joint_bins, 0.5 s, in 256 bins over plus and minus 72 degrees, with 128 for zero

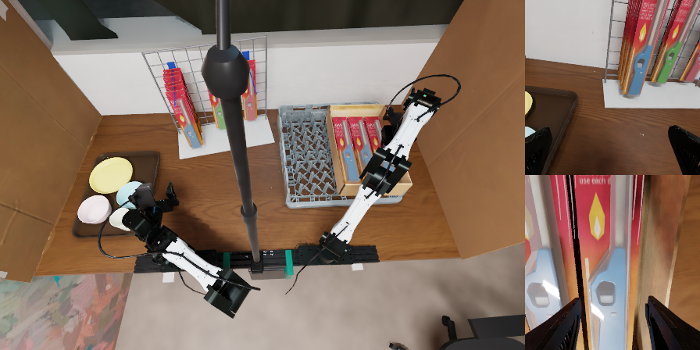R joints -37 131 140 -93 -3 -36, 363 -521 204, 13 -4 -99, -4 -100 3, 50. L joints 53 20 8 -1 50 2, 223 337 200, 99 6 -13, 7 -99 12, 91. Camera -186 -19 976, 49 -1 -87, -4 -100 -1

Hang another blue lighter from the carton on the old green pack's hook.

128 129 123 131 128 128 143 128 128 128 128 128 128 255
